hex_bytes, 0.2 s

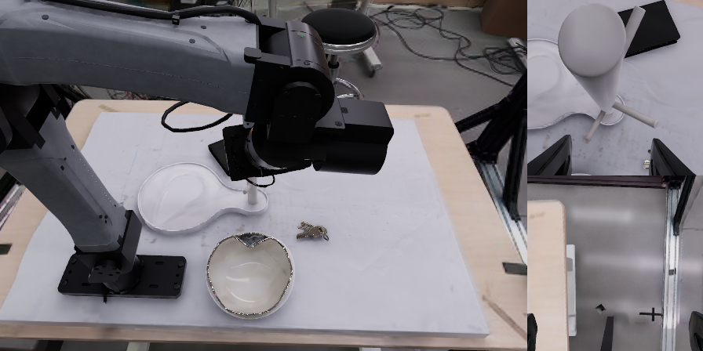R 624 245 479, 2 88 47, 100 1 -5, 98. L -3 363 340, -11 78 62, 98 -2 21, 52. Camera 563, 1 77 63, 100 -1 0

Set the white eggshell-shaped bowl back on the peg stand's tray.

8008008008008008000005A488677C6C45F889489B
